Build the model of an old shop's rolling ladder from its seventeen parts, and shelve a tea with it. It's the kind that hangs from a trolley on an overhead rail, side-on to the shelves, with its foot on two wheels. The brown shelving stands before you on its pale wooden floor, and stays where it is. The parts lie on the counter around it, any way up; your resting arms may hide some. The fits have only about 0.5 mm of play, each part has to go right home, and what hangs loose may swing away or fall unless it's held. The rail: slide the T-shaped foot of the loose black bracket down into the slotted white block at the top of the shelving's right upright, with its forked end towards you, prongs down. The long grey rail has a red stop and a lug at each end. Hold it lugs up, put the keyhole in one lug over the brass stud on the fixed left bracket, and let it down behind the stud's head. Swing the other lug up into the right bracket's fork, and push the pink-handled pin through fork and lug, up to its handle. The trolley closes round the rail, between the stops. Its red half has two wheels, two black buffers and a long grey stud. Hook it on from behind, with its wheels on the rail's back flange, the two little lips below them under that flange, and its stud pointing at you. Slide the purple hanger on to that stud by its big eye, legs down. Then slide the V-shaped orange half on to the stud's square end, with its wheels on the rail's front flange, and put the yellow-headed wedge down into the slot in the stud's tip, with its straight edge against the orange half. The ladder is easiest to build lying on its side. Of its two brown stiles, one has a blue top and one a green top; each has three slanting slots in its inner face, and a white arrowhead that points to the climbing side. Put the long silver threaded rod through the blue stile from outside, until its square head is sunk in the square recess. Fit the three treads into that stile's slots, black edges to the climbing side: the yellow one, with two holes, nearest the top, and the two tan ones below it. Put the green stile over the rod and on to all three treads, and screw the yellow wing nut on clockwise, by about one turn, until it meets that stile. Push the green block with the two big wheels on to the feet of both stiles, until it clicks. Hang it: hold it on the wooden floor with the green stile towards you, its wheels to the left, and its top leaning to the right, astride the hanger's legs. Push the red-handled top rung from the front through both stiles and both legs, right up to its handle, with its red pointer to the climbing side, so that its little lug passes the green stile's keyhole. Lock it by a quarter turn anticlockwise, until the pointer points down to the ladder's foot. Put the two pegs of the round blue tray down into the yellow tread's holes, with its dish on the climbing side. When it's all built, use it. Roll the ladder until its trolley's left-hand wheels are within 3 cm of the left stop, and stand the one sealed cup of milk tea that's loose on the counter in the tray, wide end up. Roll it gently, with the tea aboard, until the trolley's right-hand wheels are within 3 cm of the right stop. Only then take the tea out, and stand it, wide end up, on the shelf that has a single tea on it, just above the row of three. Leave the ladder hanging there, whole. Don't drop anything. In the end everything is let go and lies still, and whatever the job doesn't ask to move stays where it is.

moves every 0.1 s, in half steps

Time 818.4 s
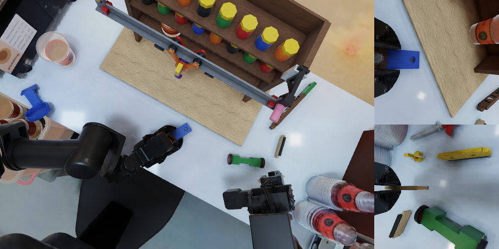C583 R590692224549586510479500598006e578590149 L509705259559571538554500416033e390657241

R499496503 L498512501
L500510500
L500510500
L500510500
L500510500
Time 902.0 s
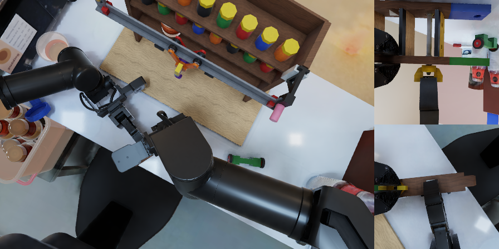C583 R501682254499600498454501589007e563583209 L489689244564499423499400501012e395640268

R499504498500566500500
R497502499500566500500
R497502499500568500500
R497504499498568501500
R497504499499568503500
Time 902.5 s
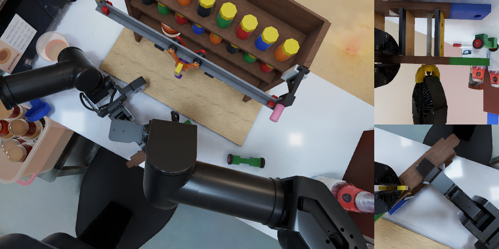C583 R501683254498600500519501598007e559598212 L489689244564499423499400501012e395640268

R497504499499570503500
R499502498500578500500e475472530
R499502498499592498500e483456525
R499498498497608499500e493442515
R500500500500500500500
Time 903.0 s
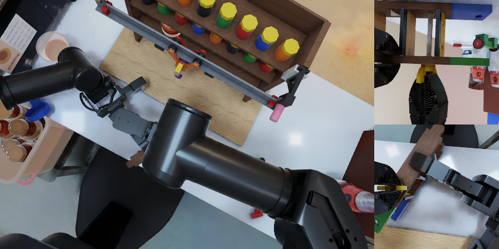C583 R501684254496600500539501592007e557596215 L489689244564499423499400501012e395640268

R500500500500500500500
R499502496
R497502497
hold
Re499516498
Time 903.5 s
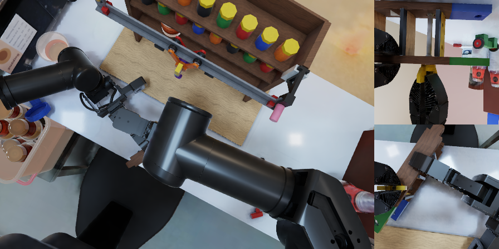C583 R501684254497600501539500592007e557595215 L489689244564499423499400501012e395640268

R499502496498514501500
R497502497498528501500e493516505
R497502499497534503500e496502506
R500502500497534503500
R499502498496534501500
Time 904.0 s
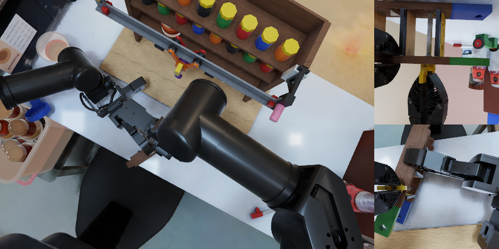C583 R501684254496600501561501579007e557596215 L489689244564499423499400501012e395640268

R499502498496534501500e505454502
R501502497496534501500e506448500
R503502497498534501500
R501502497498534501500
R501502497498534501500
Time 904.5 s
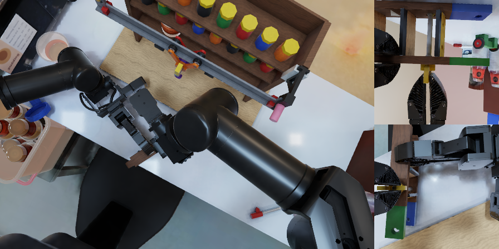C583 R501684254495600501582503557007e559589214 L489689244564499423499400501012e395640268

R501502497500534500500
R501502497500534500500
R501502496500532500500
R501502496500532500500e511490488
R501502496498520501500e504490494
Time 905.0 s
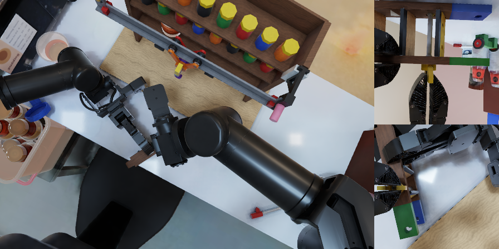C583 R501684254496600503595503530007e562588211 L489689244564499423499400501012e395640268

R501502496
R499502496
R499502496
R501502496
R501502496
R499502496
R499502496
R501502496
R501502496
R499502496
R499502496
R501502496
R501502496499518498500
R501502496499538498500
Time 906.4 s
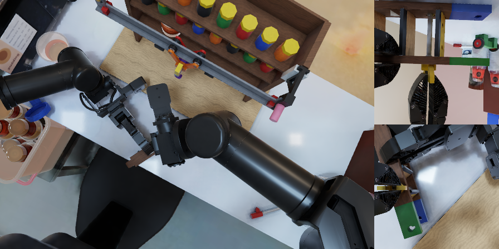C583 R501684254497600503598502520007e562588210 L489689244564499423499400501012e395640268

R501504496499546498500
R501504496497548499500
R500504494497548499504
R500504494497548499504
R500504494498546501504
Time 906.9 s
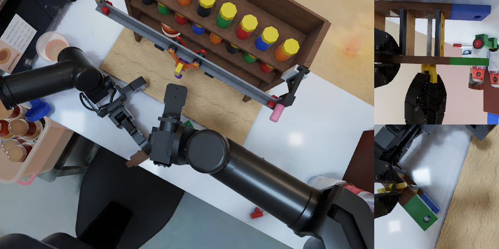C583 R501684254500600503597501477014e565591206 L489689244564499423499400501012e395640268

R498504494500546500504
R499504496500528500504
R499502496499508503504
R499502496
R499502496
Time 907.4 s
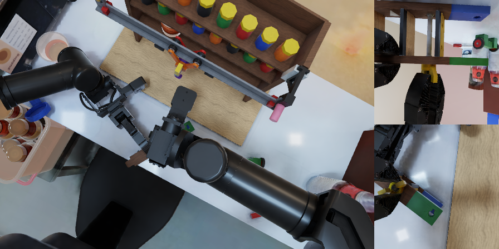C583 R501684254500600503592501462018e566593204 L489689244564499423499400501012e395640268

R499502496
R499502496
R499502496
R499502496
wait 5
R499502498500500500514
R499502498500500500513
R499502498500500500509
hold
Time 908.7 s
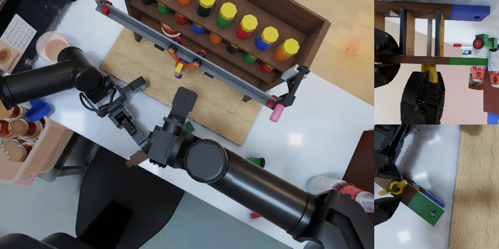C583 R501685253500600502592501461029e567593204 L489689244564499423499400501012e395640268

hold
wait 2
R501476502
R501454502
R499440504
R499440504
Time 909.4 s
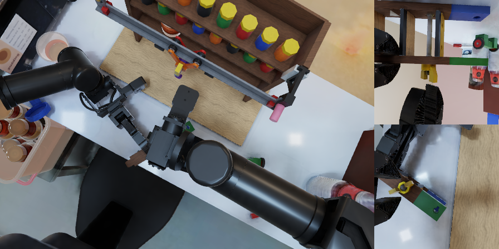C583 R501677252500600502592501460029e568590202 L489689244564499423499400501012e395640268

R519468481496508499500
R538496457490520501500
R529506469492516503500
R528508465491516503500
R537510453486522503500e521498457
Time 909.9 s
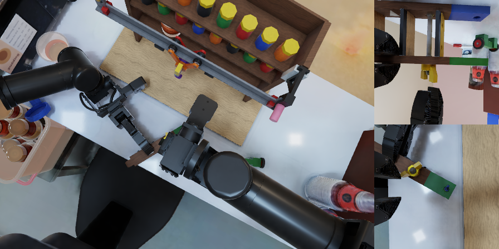C583 R508675244497600494585499447029e572589194 L489689244564499423499400501012e395640268

R538512457488520502500
R542510462488520502500
R549510457486526503500
R541508466490522501500
R543508472490522501500
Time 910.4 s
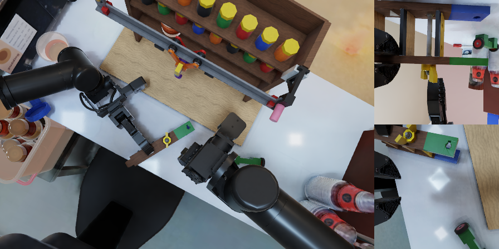C583 R518678234492599485573495432029e577590182 L489689244564499423499400501012e395640268

R556508472487528500500
R547508483493522498500
R549508493495524498500
R562508495495532498500
R548506498497524497505
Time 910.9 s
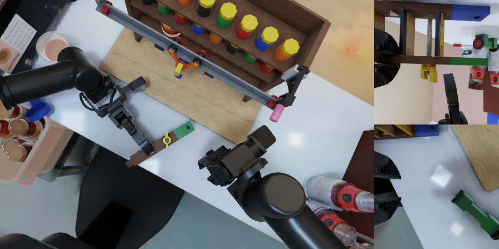C583 R532680230489597480555489417030e579591172 L489689244564499423499400501012e395640268

R546506505499522498506
R561508510501530496505
R551506507499524496500
R548508509501522497500
R560514515502530495500
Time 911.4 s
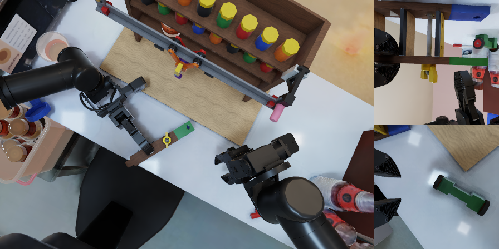C583 R544682232488598483535488407034e579593166 L489689244564499423499400501012e395640268

R551512512502524495500
R546514511505522496500
R558522514508530497500
R549518508504524499500
R542524504504522499500
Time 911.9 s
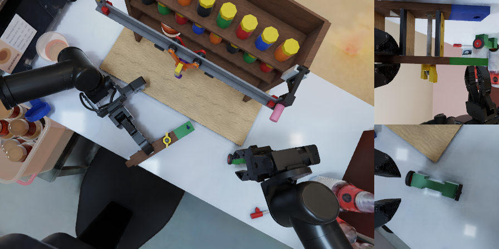C583 R556687234487599490514492401034e579594162 L489689244564499423499400501012e395640268

R543528508506524500500
R546528503506524500500
R526516501504514499500
R519514500502510499500
R520514503504510501500
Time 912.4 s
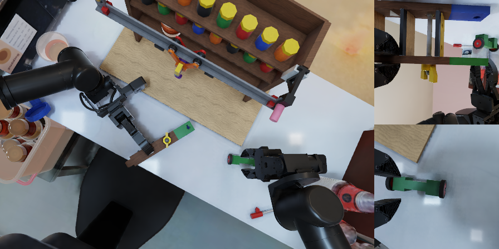C583 R564692235486599496499496400034e579596159 L489689244564499423499400501012e395640268

R523516500504512501500
R517512500502510499500
R513510502502508499500
R512508504502506499500
R513506500502506499500
